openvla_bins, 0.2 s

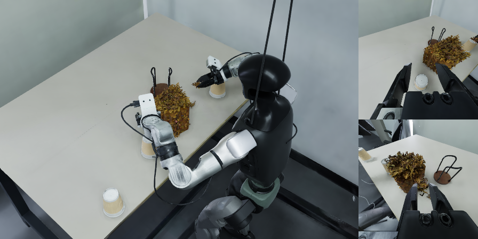R 80 -138 1459, -89 34 31, -5 -75 66, 21. L -112 -23 1297, -22 -28 93, 97 -20 17, 50. Camera 1145, 0 -68 -73

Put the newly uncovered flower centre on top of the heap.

109 128 112 128 123 120 53 128 128 128 128 128 128 155
